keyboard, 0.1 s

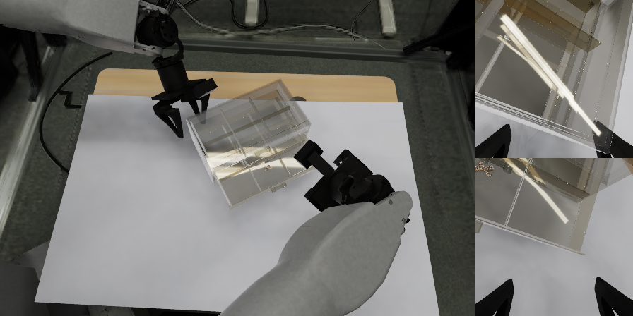R 170 645 234, -11 86 50, 68 -31 67, 71. L -117 674 374, 25 73 -63, -63 -37 -68, 71. Camera 726, -1 92 40, 100 2 0

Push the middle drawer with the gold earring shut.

R> f4 w10 q1 l1
